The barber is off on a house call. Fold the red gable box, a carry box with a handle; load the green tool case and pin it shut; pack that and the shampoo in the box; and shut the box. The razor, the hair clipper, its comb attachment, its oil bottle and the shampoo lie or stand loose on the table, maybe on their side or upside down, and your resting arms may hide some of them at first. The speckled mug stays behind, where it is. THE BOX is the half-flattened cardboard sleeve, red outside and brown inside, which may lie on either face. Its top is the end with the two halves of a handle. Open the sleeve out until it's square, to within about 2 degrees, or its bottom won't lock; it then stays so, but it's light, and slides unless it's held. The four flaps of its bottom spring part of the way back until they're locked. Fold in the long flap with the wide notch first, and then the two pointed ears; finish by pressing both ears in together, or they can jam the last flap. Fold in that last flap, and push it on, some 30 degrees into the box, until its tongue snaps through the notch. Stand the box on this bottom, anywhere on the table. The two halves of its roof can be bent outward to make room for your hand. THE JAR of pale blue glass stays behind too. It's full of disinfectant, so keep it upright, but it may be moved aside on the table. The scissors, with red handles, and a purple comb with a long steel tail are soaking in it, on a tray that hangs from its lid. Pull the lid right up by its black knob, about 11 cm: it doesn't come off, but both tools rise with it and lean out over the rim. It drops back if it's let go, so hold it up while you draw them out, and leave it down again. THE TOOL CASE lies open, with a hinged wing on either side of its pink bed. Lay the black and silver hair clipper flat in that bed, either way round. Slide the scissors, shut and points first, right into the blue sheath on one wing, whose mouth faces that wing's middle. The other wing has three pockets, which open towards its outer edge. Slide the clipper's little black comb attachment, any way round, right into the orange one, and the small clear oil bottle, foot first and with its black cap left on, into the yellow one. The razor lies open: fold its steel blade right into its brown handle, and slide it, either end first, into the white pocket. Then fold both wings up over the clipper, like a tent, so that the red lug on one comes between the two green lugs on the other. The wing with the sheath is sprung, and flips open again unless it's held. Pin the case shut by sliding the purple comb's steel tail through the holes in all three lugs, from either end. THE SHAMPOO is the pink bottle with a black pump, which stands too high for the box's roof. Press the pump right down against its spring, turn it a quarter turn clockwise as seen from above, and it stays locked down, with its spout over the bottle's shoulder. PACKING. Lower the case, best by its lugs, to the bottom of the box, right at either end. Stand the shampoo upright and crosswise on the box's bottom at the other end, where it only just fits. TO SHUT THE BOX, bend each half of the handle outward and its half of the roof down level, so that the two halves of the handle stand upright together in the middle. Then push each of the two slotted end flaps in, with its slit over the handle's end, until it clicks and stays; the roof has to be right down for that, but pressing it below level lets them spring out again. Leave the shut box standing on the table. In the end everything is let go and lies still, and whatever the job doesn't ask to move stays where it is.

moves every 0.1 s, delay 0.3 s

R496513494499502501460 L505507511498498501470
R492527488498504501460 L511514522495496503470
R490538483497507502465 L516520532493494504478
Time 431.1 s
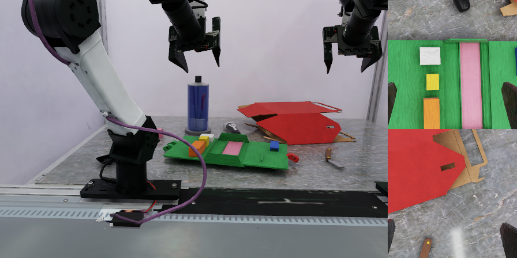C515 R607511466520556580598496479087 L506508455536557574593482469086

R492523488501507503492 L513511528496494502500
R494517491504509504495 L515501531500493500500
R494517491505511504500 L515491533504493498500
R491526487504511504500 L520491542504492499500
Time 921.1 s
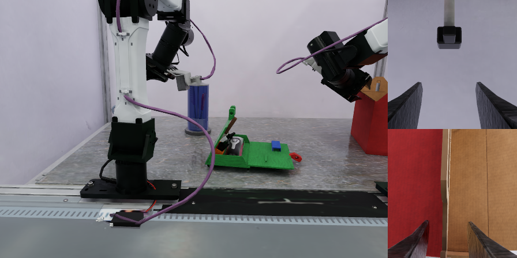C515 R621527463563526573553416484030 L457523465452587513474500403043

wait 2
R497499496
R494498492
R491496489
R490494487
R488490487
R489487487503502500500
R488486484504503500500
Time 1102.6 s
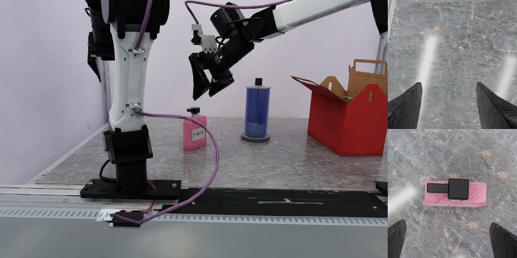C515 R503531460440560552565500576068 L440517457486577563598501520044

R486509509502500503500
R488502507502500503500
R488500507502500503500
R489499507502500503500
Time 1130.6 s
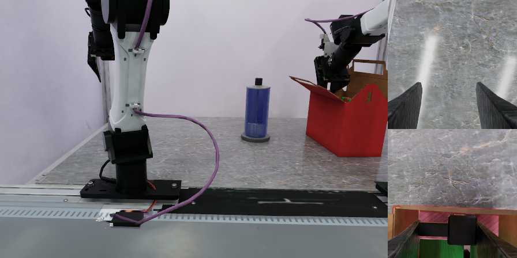C515 R611532503498562579600500502044 L440517457486577563598501520044

hold
R501500499
R501500497
R498501497
R496501497
R494501496
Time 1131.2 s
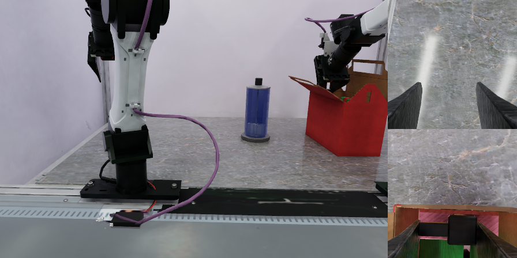C515 R611532503498561579600499503044 L440517457486577563598501520044

R493501496
R493502496
R494502496
R494505496
R495508496
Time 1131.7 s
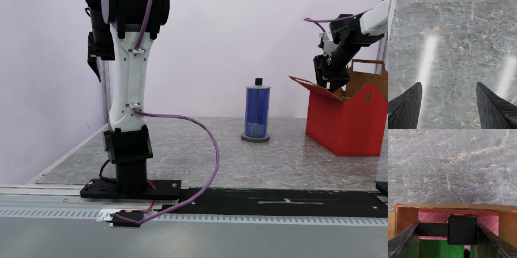C515 R610532503499561579600498502044 L440517457486577563598501520044

R495510496
R495513495
R495517494
R495521493
R495523491497500501490
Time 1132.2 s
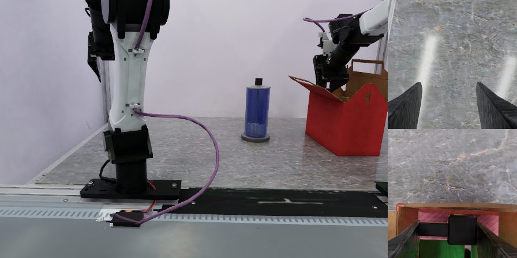C515 R610531504500560580600498502044 L440517457486577563598501520044

R495525491496500501490
R494523490496500501490
R495521490495499501490
R495520490495499501490
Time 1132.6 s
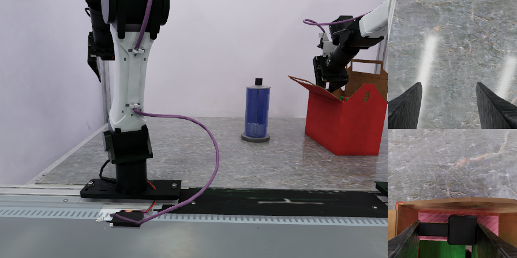C515 R610532504500558582600498501044 L440517457486577563598501520044

R495520490494499501490
R495520490494499502490
R495520490494499502490
R495519490494499501490
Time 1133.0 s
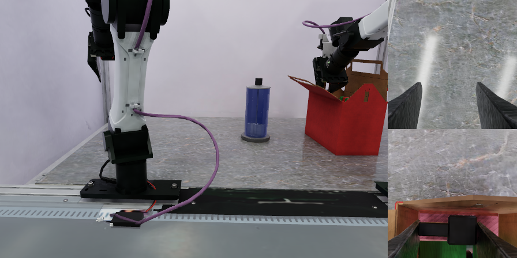C515 R610533505500557582600498501044 L440517457486577563598501520044

R495517490494499501490
R496515491494500501490
R498513492495500501490
R498512492495500501490
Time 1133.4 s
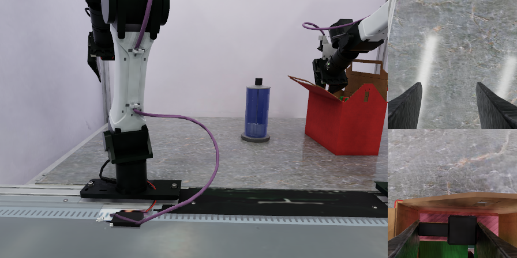C515 R610534504500557582600498501044 L440517457486577563598501520044

R498512492495500501490
R498511492495499500490
R498511493495499500490
R499511493495499500490
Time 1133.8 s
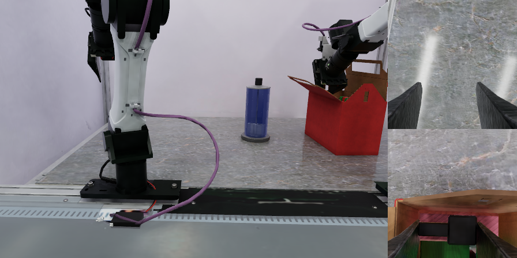C515 R610535504500557582600499501044 L440517457486577563598501520044

R499511493495499500490
R499510493495499499490
R499510493495499499490
R499510493495499499490
R499507494495499499490
R498504495496499499490
R497502496496499499490
R497500497496499499490
R497498498496499499490
R496496499496499499490
R496494503497499500490
R496493506
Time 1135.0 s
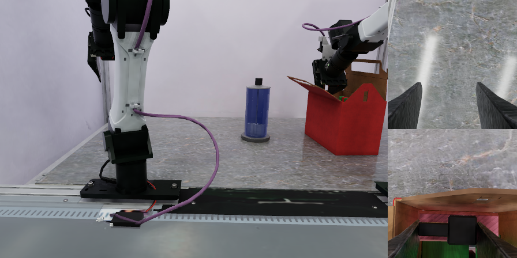C515 R609535504500558581600499501044 L440517457486577563598501520044

R497493507
R497493508
R498493507
R498492507
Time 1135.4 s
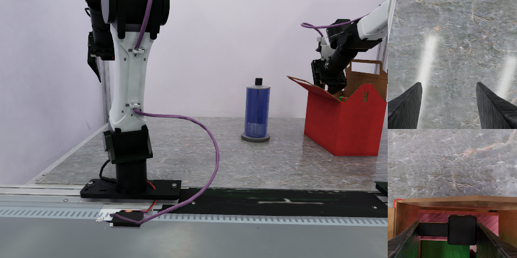C515 R609535503499561579600499502044 L440517457486577563598501520044

R498492507
R498492507
R498493507
R498492506
R498492506
